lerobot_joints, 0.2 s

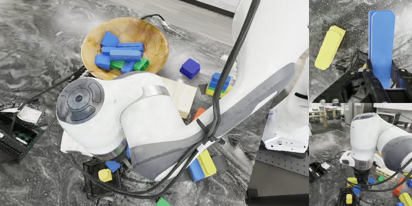R joints 6 16 30 -106 -9 120 -23, 514 342 118, -1 0 -100, -88 47 1, 31. Camera 385 428 697, 13 -43 -89, -95 -31 1
{"j1.pos": 6.2, "j2.pos": 16.3, "j3.pos": 29.8, "j4.pos": -105.8, "j5.pos": -8.6, "j6.pos": 119.7, "j7.pos": -23.5, "grip.pos": 35}

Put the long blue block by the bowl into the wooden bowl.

{"j1.pos": 0.9, "j2.pos": 11.8, "j3.pos": 26.2, "j4.pos": -109.6, "j5.pos": -5.9, "j6.pos": 120.0, "j7.pos": -25.2, "grip.pos": 0}
